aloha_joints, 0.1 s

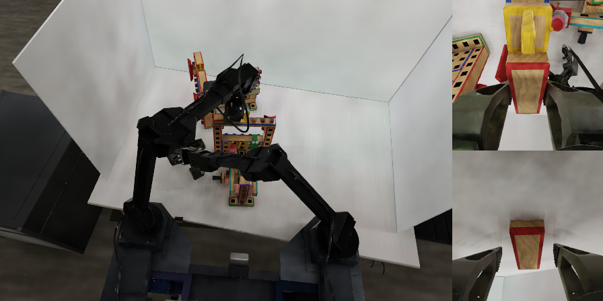R joints 61 54 -16 -59 21 -105, 362 254 22, 56 42 -72, -59 81 2, 61. L joints -37 24 -17 12 93 -131, 372 61 239, -2 28 -96, -100 -4 1, 31. Camera -197 31 996, 50 3 -87, 7 -100 1
[-0.650, 0.412, -0.290, 0.202, 1.628, -2.281, 0.46, 1.064, 0.937, -0.284, -1.024, 0.362, -1.825, 0.89]

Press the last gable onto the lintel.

[-0.652, 0.424, -0.286, 0.200, 1.627, -2.279, 0.00, 1.052, 0.943, -0.330, -0.996, 0.365, -1.858, 0.91]
